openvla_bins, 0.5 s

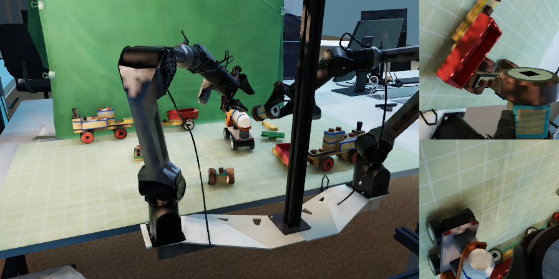R 194 -89 1014, -65 52 55, -75 -36 -55, 51. L 108 -119 1025, 66 42 62, 29 -91 31, 54. Camera 499, 0 -93 -36

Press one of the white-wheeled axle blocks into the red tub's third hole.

128 128 128 128 128 127 101 138 130 122 126 140 132 137
